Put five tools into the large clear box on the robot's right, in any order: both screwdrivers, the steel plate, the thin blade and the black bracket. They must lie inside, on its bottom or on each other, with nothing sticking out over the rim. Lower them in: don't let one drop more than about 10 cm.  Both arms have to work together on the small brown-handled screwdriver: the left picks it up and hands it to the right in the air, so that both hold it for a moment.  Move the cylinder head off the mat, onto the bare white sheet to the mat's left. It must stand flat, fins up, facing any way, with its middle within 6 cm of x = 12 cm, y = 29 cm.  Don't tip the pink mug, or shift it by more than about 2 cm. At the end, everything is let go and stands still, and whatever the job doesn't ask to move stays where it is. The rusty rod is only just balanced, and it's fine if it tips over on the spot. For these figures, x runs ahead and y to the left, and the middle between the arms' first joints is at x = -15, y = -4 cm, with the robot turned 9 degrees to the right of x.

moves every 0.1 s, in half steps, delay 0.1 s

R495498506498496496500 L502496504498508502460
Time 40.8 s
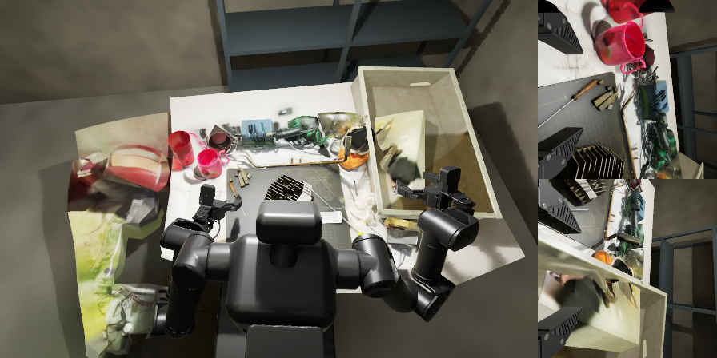C562 R625750388472557577595504532108e615761286 L457792393519562576598497478108e426772269

R489496511497492492500 L503492508496516502460
R475490526494480483500 L501480524493536505460
R466486537492470477500 L505474533489552509460e368468629
R451484543491460467500 L495468544490558515461e340424644
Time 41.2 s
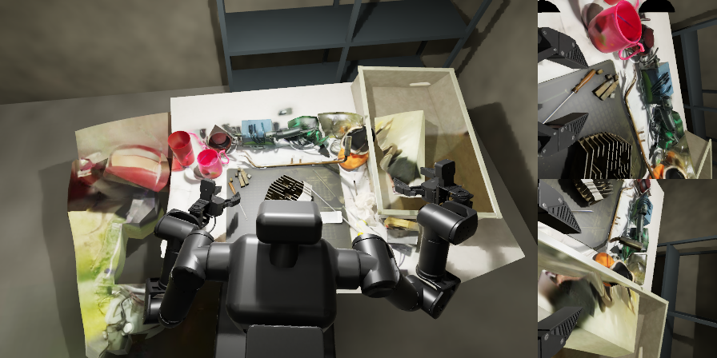C562 R622749392469562573591497541108e620757289 L461790394534567567591496458068e415769281

R439484546490454461500 L493472544490562519472
R427488541490450457500e566408537 L498484536492566523484
R424494534491450455500e558404538 L499496530493566527494
R421502522493450453500 L496512522495564532500
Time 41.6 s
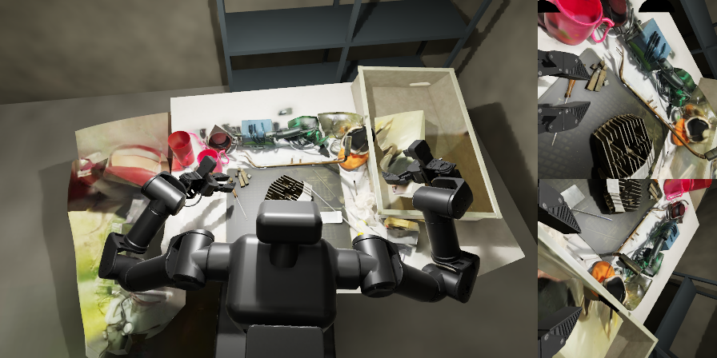C562 R609746400467575558569478569108e632742296 L462785401550576542561503421036e388748308

R416506513497450455500 L494518519496562534500
R411510501498452458500 L495524514500560538500
R410514495500454458500 L497526512504560539500
R421514490502458464500 L501532506506560539500
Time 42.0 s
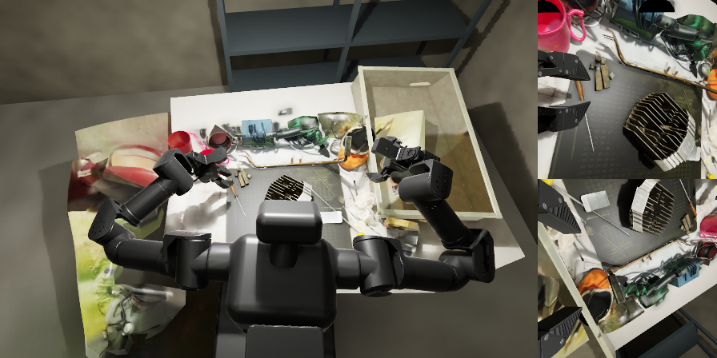C562 R591747402474585546532463587108e639725303 L461789404542589519518513402035e384732326

R431514489501464468500 L499536506508560539500
R447510490503472476500 L500538504506562535500
R456504493502476480500 L497538506505562533500
R468504495501484488500 L495540506503562530500
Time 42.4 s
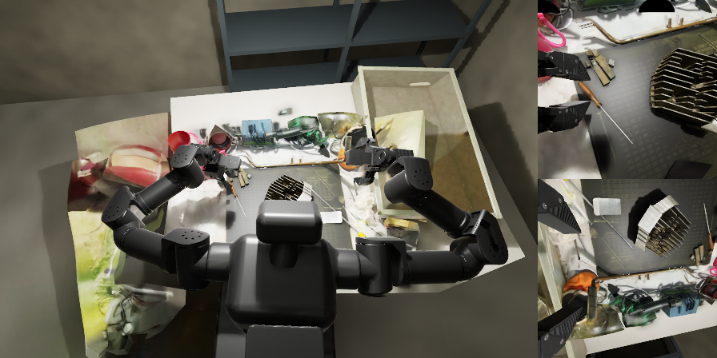C562 R579750400482589541503459591108e641713309 L460796405523597510469517406035e390734337

R474502497501490494500 L498540504501566528500
R490500499 L498540504498564522500
R494500499 L498538504496562518500
L496532504496552516500
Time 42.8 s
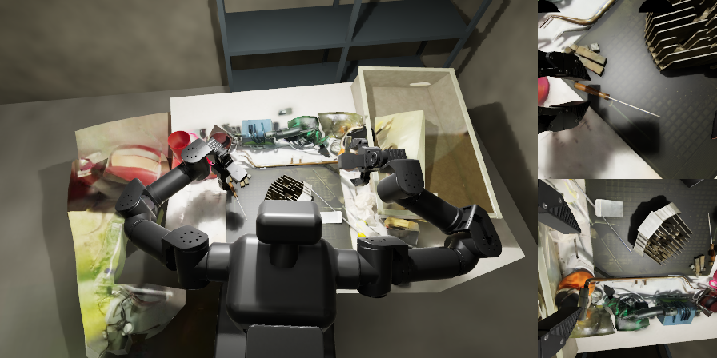C562 R575751400484590540496458591108e640715313 L460804406508600503427508432035e397736345

L496526502497542512500
L498518502499528508500e516488524
L498512504499516506500e508484517
L498504502500508502500
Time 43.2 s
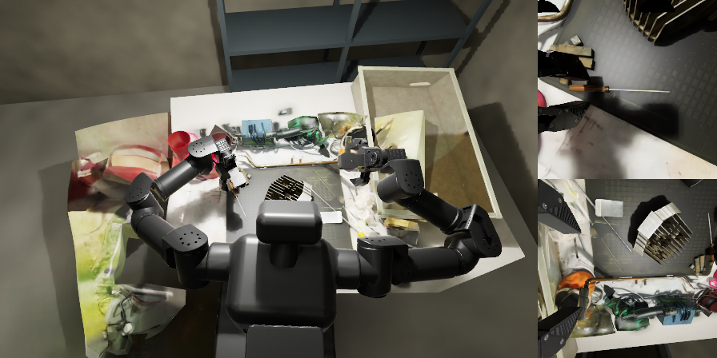C562 R575751400484590540496458591108e640715313 L459808406500600501411501454035e402735350

hold
hold
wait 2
L500508502
L502516502
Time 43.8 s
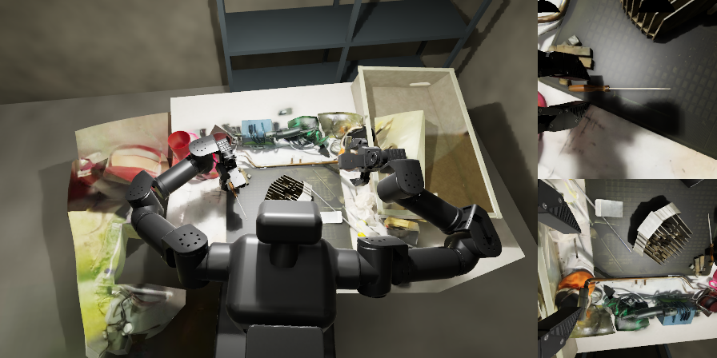C562 R575751400484590540496458591108e639715313 L459809406500600500410500456035e402734351

L504524502
L506528503
L504526500
L504524500498500502500
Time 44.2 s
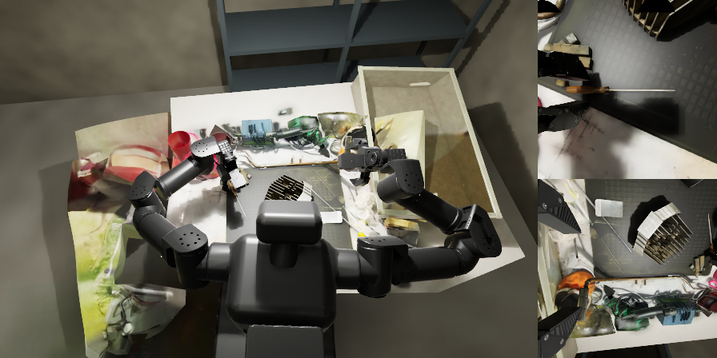C562 R575751400484590540496458591108e639715313 L460813407500600501410501456035e403736352

L502520498
L502516498
L500512498e500494504
L502510498e500492504
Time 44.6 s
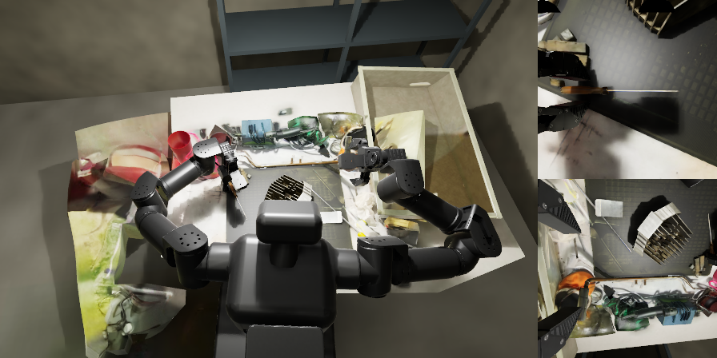C562 R575751400484590540496458591108e639715313 L460816407500600500410500456035e405737352

L500504500
L498504502
L500506502
L500506500
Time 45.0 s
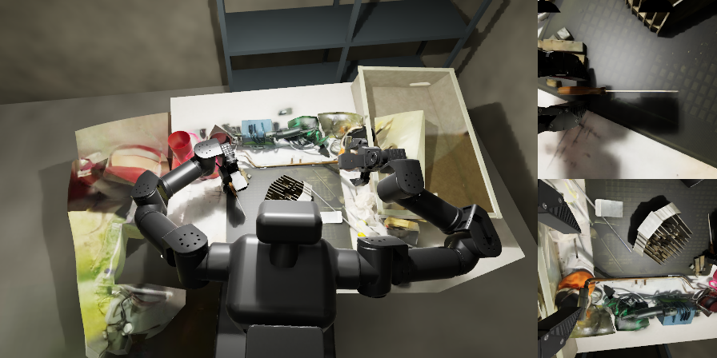C562 R575751400484590540496458591108e639715313 L460818407500600500410500456035e405736353

L502504500
L502504498
L502504498500500500478
L502504498500500500478
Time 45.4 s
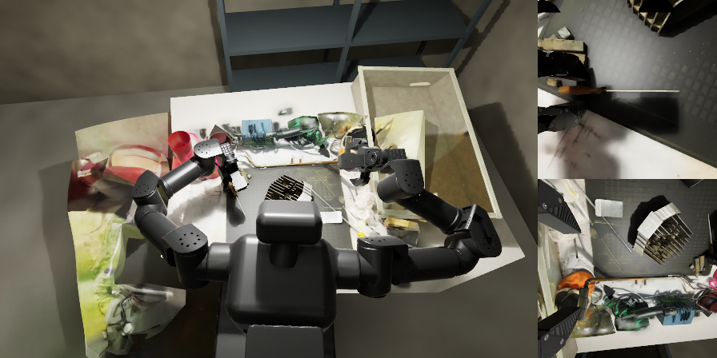C562 R575751400484590540496458591108e639715313 L460818407500600500410500456032e405736353

L500504498500500500471
L502506498500500500480
L502506496500500500486
L502506496500500500486
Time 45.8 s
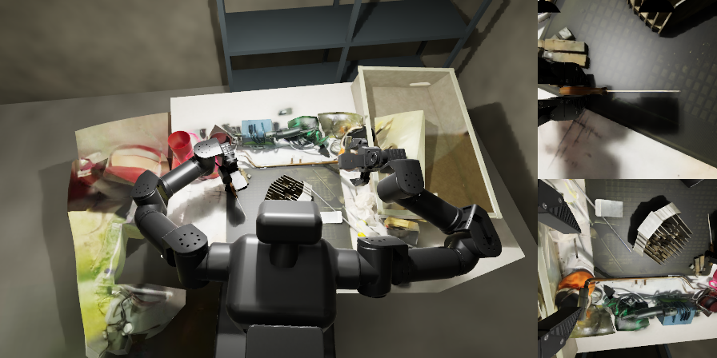C562 R575751400484590540496458591108e639715313 L460817407500600500410500456015e405736353

L502506496498500500486
L500506496
L500506496
L502506496
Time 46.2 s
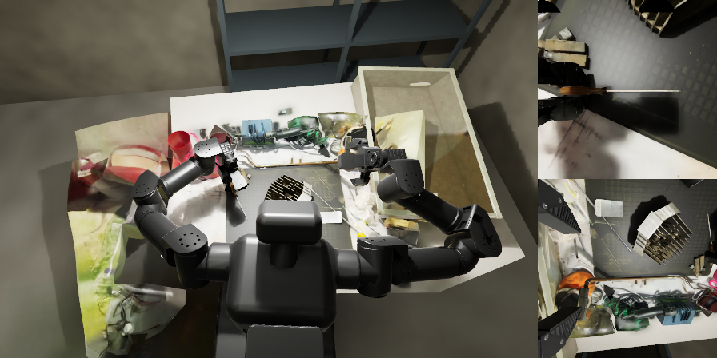C562 R575751400484590540496458591108e640715313 L460817407500600500410500456015e405736353

L502506496
L500506496
R492502499502494500460 L500490498
R484502498504488500460 L500472500
R469508493506474501460 L506436503
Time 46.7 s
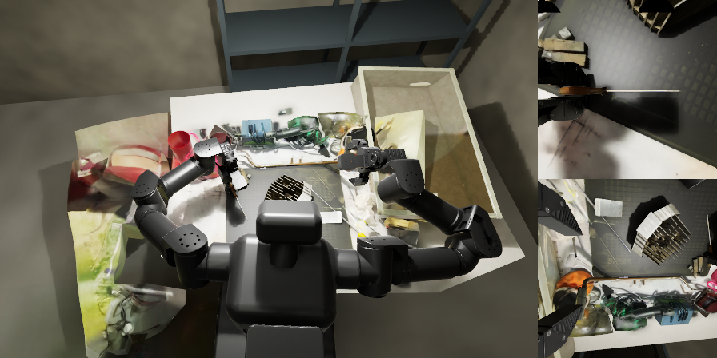C562 R574751400482590541493458590096e640714312 L460816407500600499410499456015e404735353

R455512489508462503460 L512410505502502496490
R445516486508450505464 L538400504507506487490
R439518484510442505474 L559404498508510481490
R437522483510438505486 L591420492511518471490
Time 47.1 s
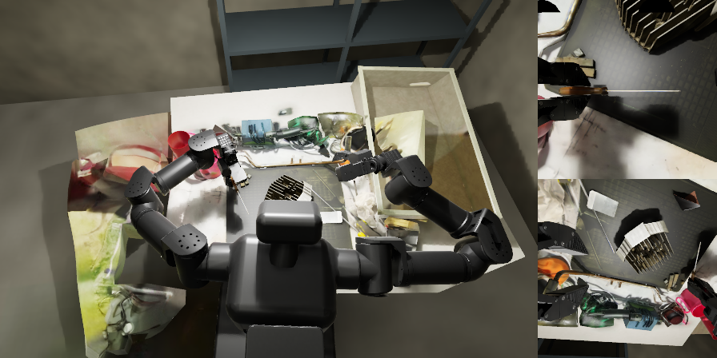C562 R562752397467586539467451580046e641711307 L465800407505600500409505458015e402731353

R437522485510438505495e481590530 L611436492512522463490
R429518487511438507500 L622444487512524459490
R429512490513436507500 L628448485512524459490
R427512490513436509500 L624450483512524461490
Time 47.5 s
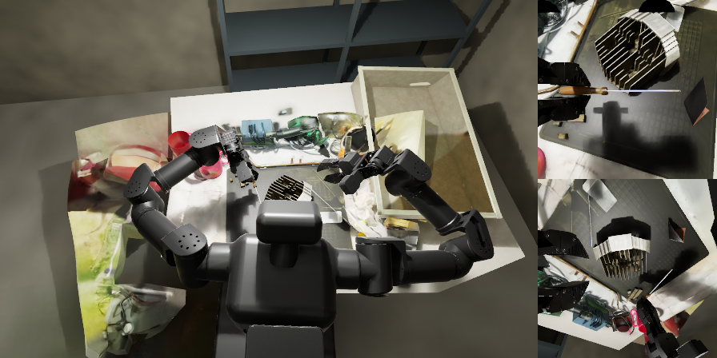C562 R549756393449582525436444553037e637724313 L487787405532595506409532474015e403730355

R426510492513438509500 L620450483512522461490
R425510490511438507500 L604444489509516471490
R425510490511438507500 L587442493504512482490
R427516490509448507500 L570442501503506488490
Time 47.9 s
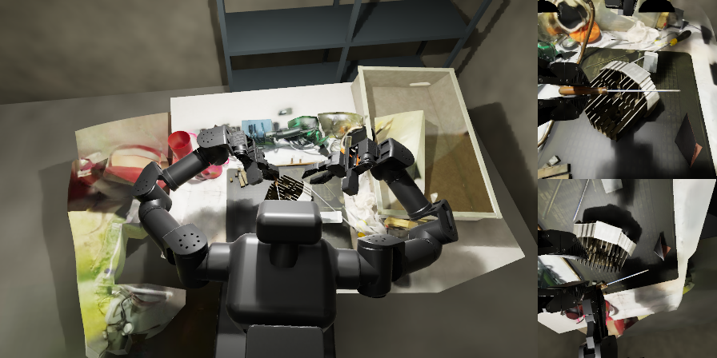C562 R534760390438578506423438514037e624738329 L510776402554584506417554489015e409732358

R430526493508460505500 L552448507503502494490
R445532492506476503500e462504538 L532462505
R454536495502490502500e480502520 L522474504
R476528497 L508488503
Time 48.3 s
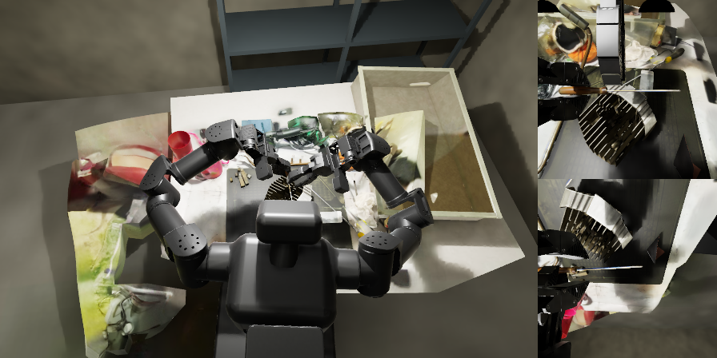C562 R521765388436576494424436492037e613742341 L519768402557582506418557491015e414731362

R482520496 L504494500
R492510497
R496504498
hold
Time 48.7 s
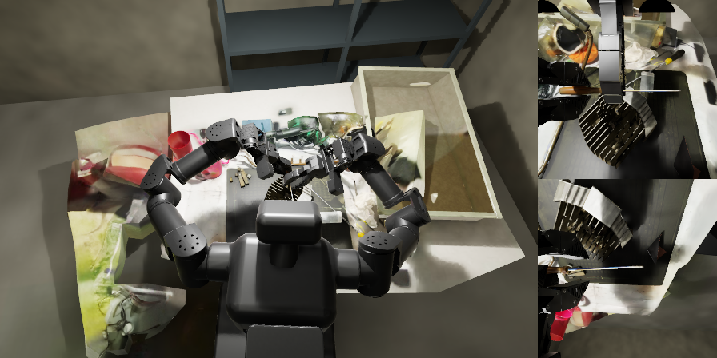C562 R518768388436577494424436492037e611743341 L520767403557582506418557491015e415731363

hold
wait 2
R500500498500498500464
R500500498500498500464
R500500500500500500474
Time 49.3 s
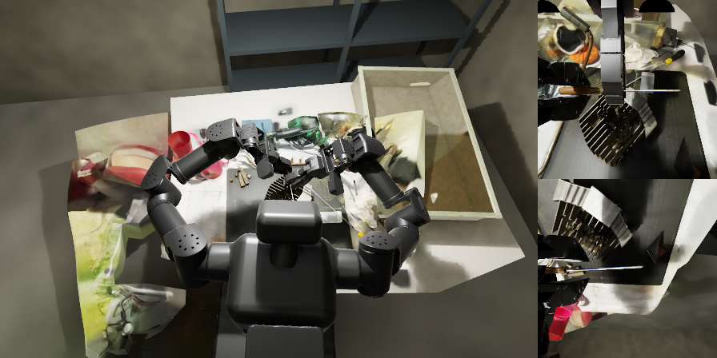C562 R518769388436576493424435492018e611743342 L520767403557582506418557491015e415731363

R502500502500500500492
R502498502
hold
hold
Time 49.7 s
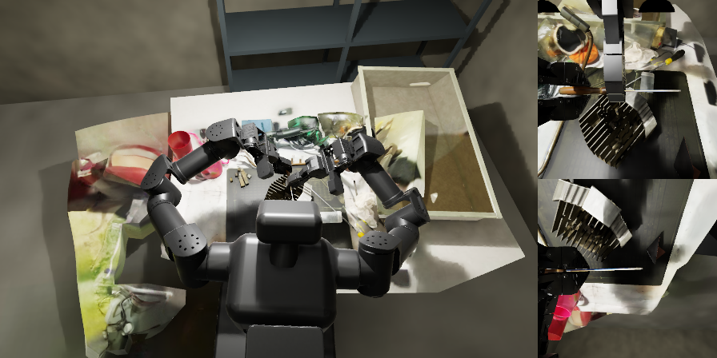C562 R518769388436576493424435491003e611743342 L520767403557582506419557491015e415731363

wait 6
L500500500500500500534
L498502500500500500534
L498502500500500500529
L498502502500500500513
L498502502
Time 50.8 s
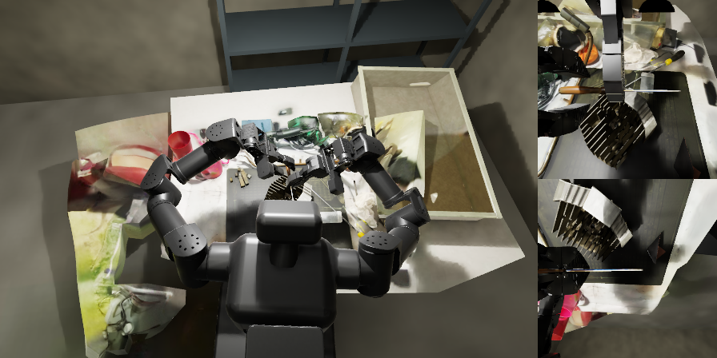C562 R518768388436576493424435492003e611743342 L520767403557582506419557491045e415731363

Re508488501 L496504502
R510500499498504498498e519484494 L490494501
R526500501498508496498 L484484500
R554498500495514491498 L476468499
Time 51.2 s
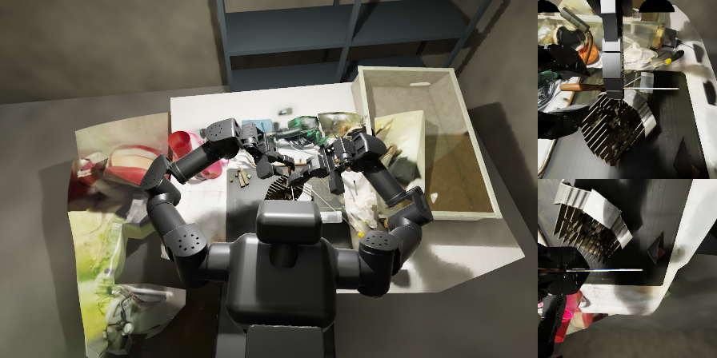C562 R520768388436577494423436493003e614741341 L519766402557582506419557491048e414730362

R578498500489522489498 L470460499
R610498504486532482498 L476468501
R629498501484536480498 L486480503
R638496503484538478498 L492490501
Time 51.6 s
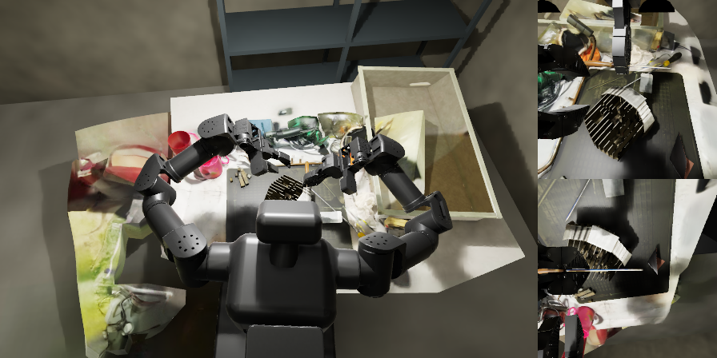C562 R538767389443582499418444513003e625734332 L515760402557582506419557491048e412728362

R640496503482540478498 L494496501
R638496503484540478498 L498506498496494504500
R639498501484540478498 L501512494489490505500
R639498499486538478498 L510528485475480507500
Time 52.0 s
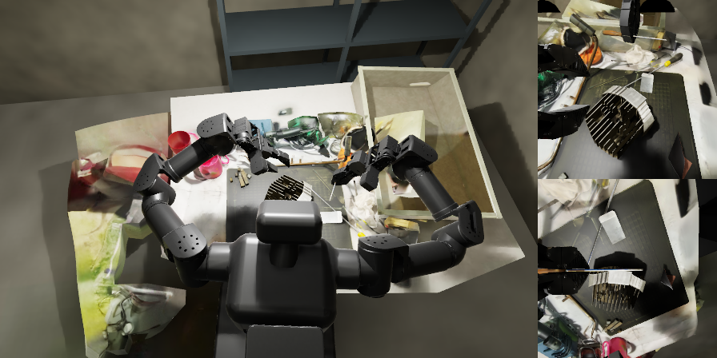C562 R566766390456590503419459542003e636721319 L514759402556583506418556487048e412728362

R639500501488538479498 L514544477463470510500
R641500499488538479498 L517554470452462513500
R641502497490536481498 L517558470448458515500
R639502497492536481498 L519558470448458517500
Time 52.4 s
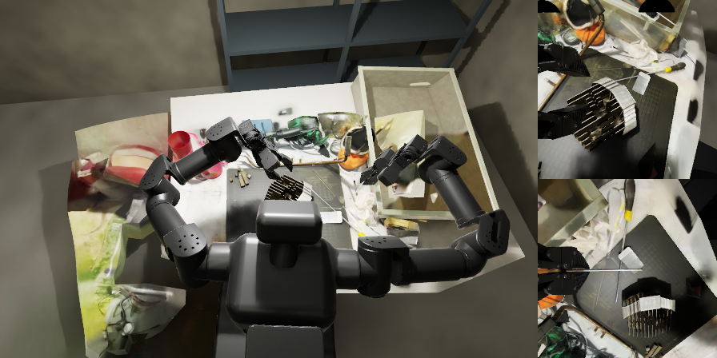C562 R594766390471596505429475566003e641709309 L517767398550587495422542454048e415731363

R639504497492536479498 L519558470448460517500
R637506494494536479498 L517556474454462515500
R638506492494536479498 L513554475462464518500
R640506493496536477498 L508550483481474526500
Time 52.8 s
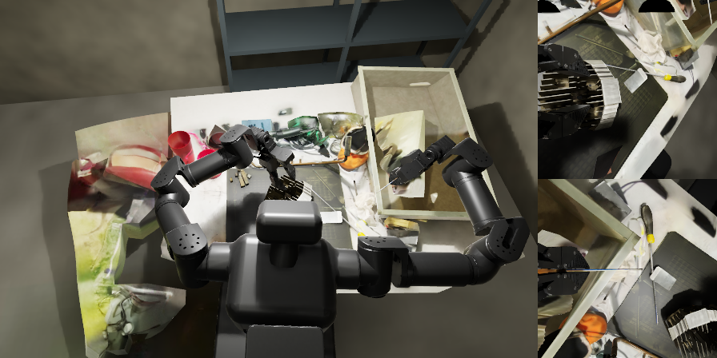C562 R623766390487599506445488583003e642702303 L521778393544587478437512423048e422734365

R638506492496534477498 L505544488499484532500
R638508492496534479498 L503534494514492536500
R638512492496534479498 L500528496522500537500
R630532492500534482498e499500508 L498534496519502530500
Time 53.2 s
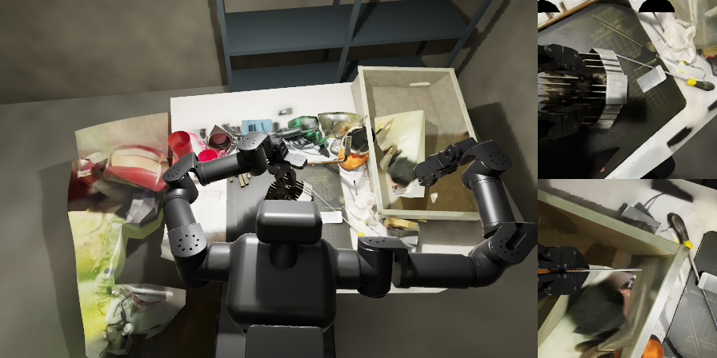C562 R652767389505600505466497594003e642699301 L522787391525595484446500416048e430733368

R621548493502532484498e499508510 L496544498514502524500
R608572487501526486498 L494540497507500513500
R585588493505522490498 L498530500e506490505
R564602489505516492498 L498516502e502488504
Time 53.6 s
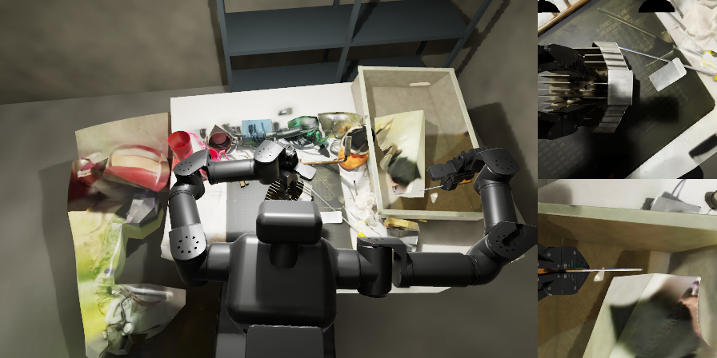C562 R676777389517598506486496599003e642701303 L522794391512599492445500416048e436730371

R549612489507512495498 L493506505
R533614487506510497498 L496502504
R524614486506508499498 L496502502
R515596488504504500498 L496502502
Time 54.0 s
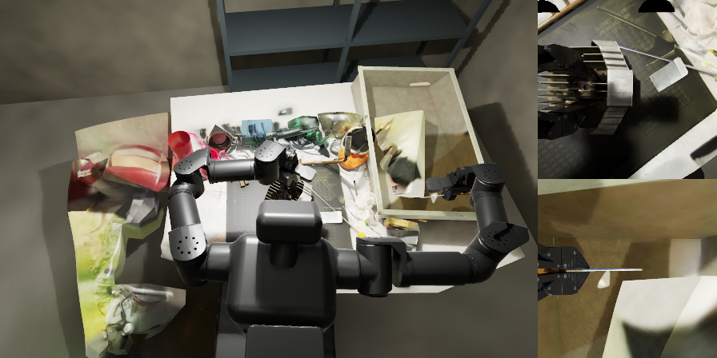C562 R685797388522597512494489599003e642707304 L522795391512599492445500416048e436729371

R511580487504502500498 L496502502
R507552495504502500524 L496502502
R503536490500502500524 L496502502
R502516496500500500520
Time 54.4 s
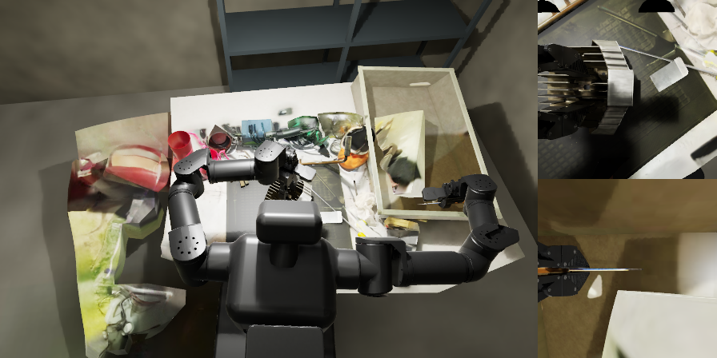C562 R687811387522596515496486599012e641713305 L521795391512599492445500416048e436729371

R500508496500500500508
R498504498
R498504498
R498504498
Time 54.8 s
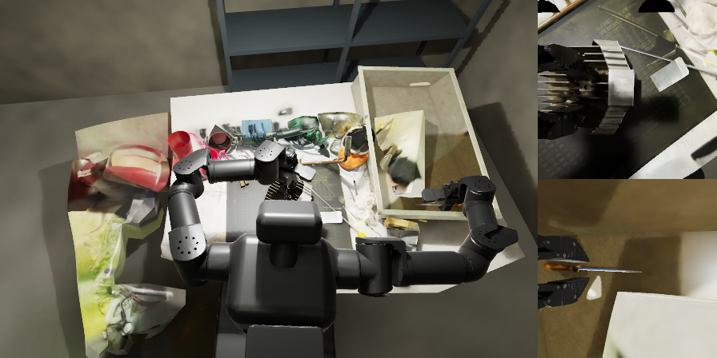C562 R688812387522596515497485599026e641713306 L521795391512599492445500416048e436729371

R498504498
R498504498
R498504498
R498504498
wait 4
L501504508500502502500
L501510514500504502500
L503514512
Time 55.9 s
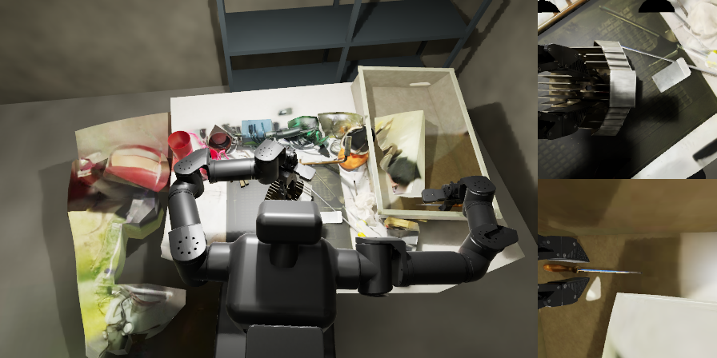C562 R688812387522596515497486599026e641713306 L521796392511599492445500417048e436729371

L501518508500504500500
L502516502
L502514498
L504510498
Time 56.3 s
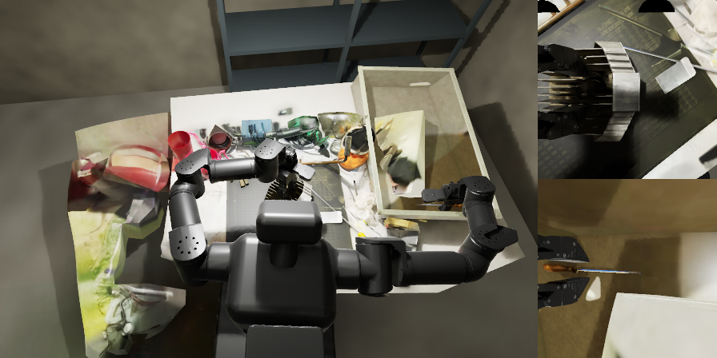C562 R688812387522596515497486599026e641713306 L521798394511599492443499417048e437729371

L504510496
L502510496
L502510496
L502512496
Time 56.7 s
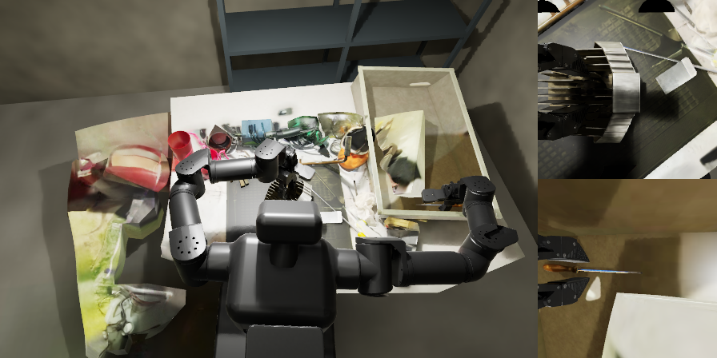C562 R688812387522596515497486599026e641713306 L521799394511599492443500418049e437730371

L502512496
L502510496500500500465
L502508496500500500465
L502506498502500500472
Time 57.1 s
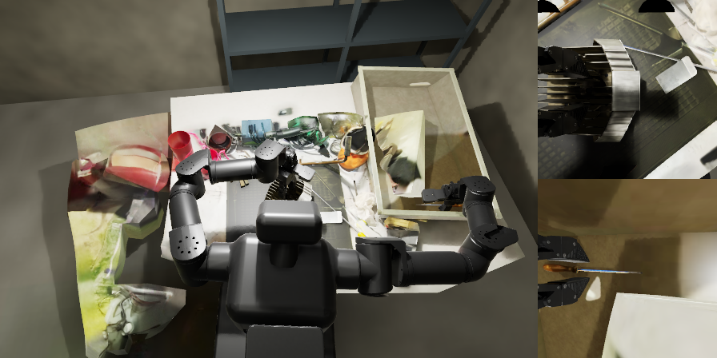C562 R688812387522596515497486599026e641713306 L521800394511599492443499418044e437730371

L502506498502500500472
L502506498502502500472
L502506498
L502506498
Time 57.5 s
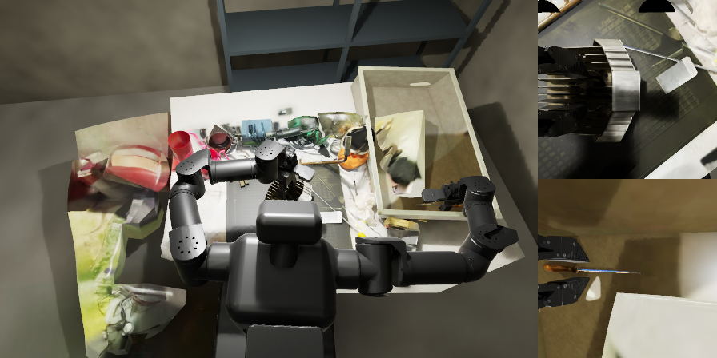C562 R688812387522596515497486599026e641713306 L521800394511599492444499417044e437730371

L502506498
L502506498
L502506498
R497488506 L502490500
R495476512498502500500 L500474500500500502490
R487442529496506498500 L492448497
R479416546498508496500 L490426497
R459394560500506498500 L465430492504502496490
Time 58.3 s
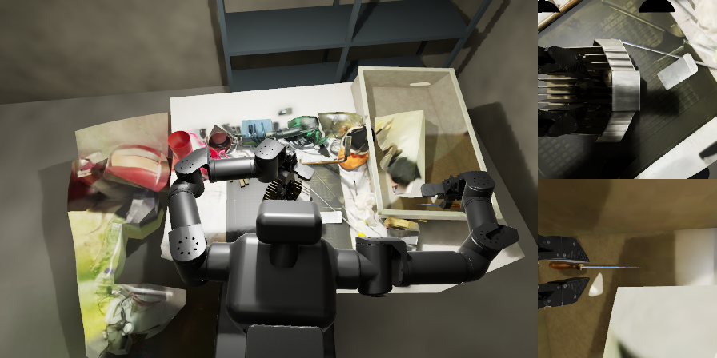C562 R686806389523597511500489599026e641713306 L518796392508599490444496417044e435728371

R450382559500508500500 L437446483504502496490
R426386557504506502500 L409470468
R408398549505504507500 L400480461e390476458
R390418529505502511538 L392486460e387476444
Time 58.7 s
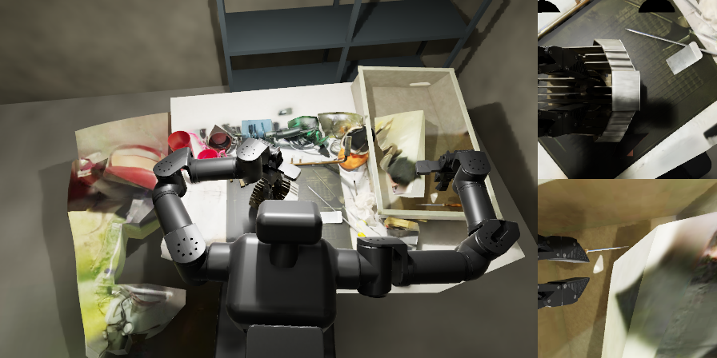C562 R673785399523597508506490599026e641710307 L503789388509599491444497417044e420723367

R379432519507500513538 L390486460
R373452503507496513529 L390488460
R368464494508494515512 L392490458
R369476486508494515500 L392490460
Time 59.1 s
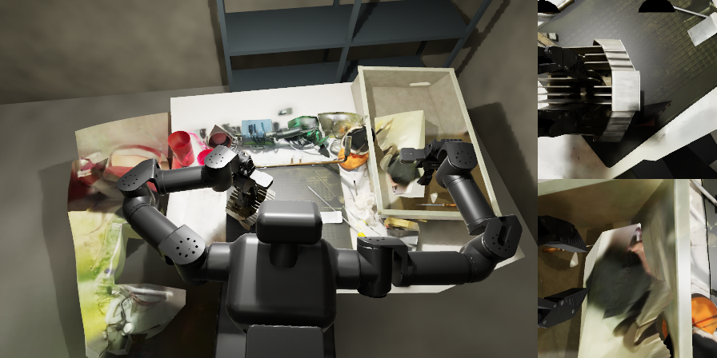C562 R648773402513598513507486599061e642705305 L479788379509599491444498417044e397719352

R369480484508494515500 L391488462
R367482482508494517500 L392490460502500498490
R367480484508496517500 L390492460
R367480484508496515500 L387492462
